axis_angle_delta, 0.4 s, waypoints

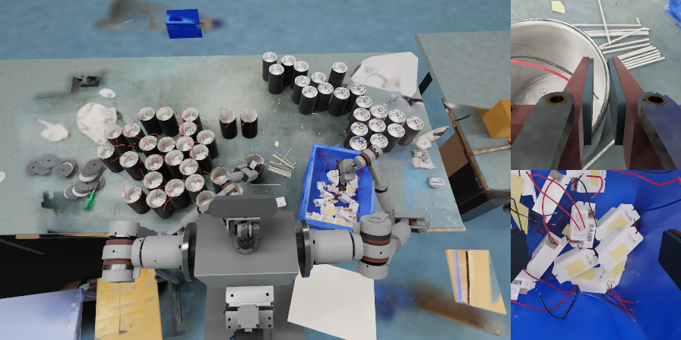R 393 -414 196, 27 -2 -96, 96 -2 27, 78. L 490 -64 148, 55 -51 -66, -68 -74 0, 9. Camera -192 -24 1414, 47 -1 -88, -3 -100 -1

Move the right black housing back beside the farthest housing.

right position: -0.2 -0.1 -0.2; rotation: -0.27 0.65 -0.71 0.2
left position: 0.9 -0.3 2.5; rotation: 0.53 -0.08 -0.85 0.4; gripper: 0.0
